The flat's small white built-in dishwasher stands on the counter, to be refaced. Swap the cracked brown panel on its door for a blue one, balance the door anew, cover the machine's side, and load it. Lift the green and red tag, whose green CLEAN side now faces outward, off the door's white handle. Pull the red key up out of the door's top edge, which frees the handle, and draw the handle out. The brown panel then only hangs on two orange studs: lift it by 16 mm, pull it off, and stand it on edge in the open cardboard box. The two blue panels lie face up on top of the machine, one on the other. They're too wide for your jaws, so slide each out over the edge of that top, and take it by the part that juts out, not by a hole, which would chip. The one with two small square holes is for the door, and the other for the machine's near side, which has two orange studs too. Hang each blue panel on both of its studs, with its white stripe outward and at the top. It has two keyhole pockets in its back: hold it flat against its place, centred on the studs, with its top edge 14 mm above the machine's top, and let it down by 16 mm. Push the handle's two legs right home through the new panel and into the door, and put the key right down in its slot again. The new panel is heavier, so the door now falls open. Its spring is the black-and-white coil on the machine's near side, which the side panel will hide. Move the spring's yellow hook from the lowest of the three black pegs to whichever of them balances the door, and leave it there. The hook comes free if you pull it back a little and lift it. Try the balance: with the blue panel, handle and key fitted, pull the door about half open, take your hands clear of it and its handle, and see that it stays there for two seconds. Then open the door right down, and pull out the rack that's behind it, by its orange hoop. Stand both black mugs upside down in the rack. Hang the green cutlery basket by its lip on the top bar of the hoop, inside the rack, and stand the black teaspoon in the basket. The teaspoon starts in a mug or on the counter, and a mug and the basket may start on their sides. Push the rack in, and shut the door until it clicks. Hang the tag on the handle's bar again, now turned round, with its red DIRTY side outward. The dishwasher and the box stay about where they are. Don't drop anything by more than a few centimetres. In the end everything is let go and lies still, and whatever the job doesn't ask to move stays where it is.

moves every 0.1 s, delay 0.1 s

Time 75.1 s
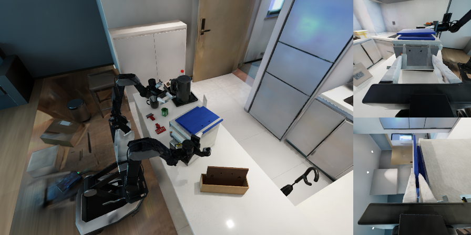C545 R535688409550503587499600497010 L485692492572495431431501428076

R481487519498499496491
R481487518498499495491
R479487522496500494491
R472485528495499493491
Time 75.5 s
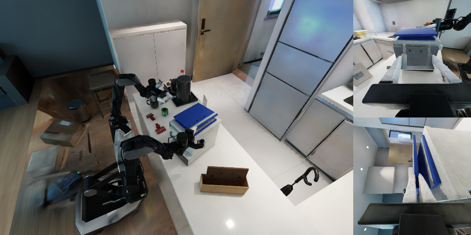C545 R528685418550506586504600491010 L485692492572495431431501428076

R479484520498498494491
R480485519496498492491
R479488522491500488491
R479488522492499490491
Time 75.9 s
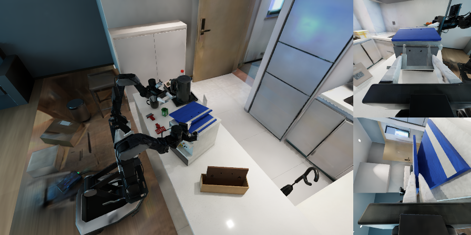C545 R520684426550510586511598482010 L485692492572495431431501428076

R480487520492498489491
R484491517489499486491
R482491519487499485491
R481492520487499486491
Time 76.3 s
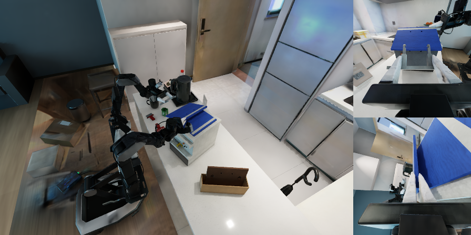C545 R513683434551517584526590466010 L485692492572495431431501428076

R481493521487499487491
R482495521487499487491
R483495520487499486491
R483496520487499486491
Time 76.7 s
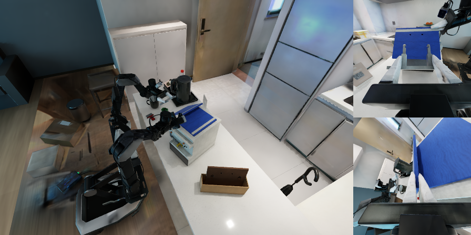C545 R506684441554525580542574448010 L485692492572495431431501428076

R484498520487499486491
R485499519488498486491
R486501518488499487491
R487503517487499487491
